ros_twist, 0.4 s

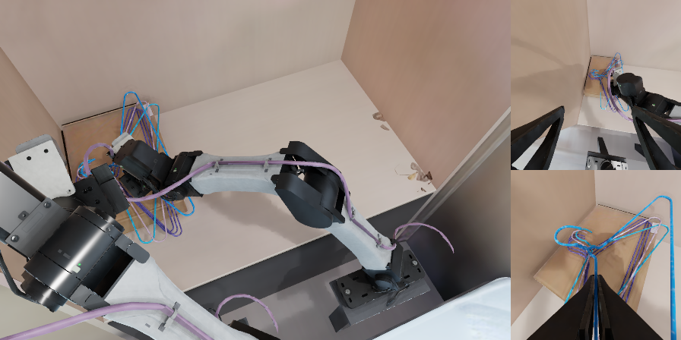R 420 245 172, 67 41 -62, 50 -87 -4, 4. L 218 299 458, 76 11 -64, 15 -99 1, 89. Camera -110 143 945, 47 -19 -86, -37 -93 0

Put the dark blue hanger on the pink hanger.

right_twist: {linear: {x: 0.024, y: 0.063, z: -0.027}, angular: {x: 0.01, y: 0.00, z: -0.01}}
right_gripper: {position: 0.000}
left_twist: {linear: {x: 0.000, y: 0.000, z: 0.000}, angular: {x: 0.00, y: 0.00, z: 0.00}}
left_gripper: {position: 0.090}
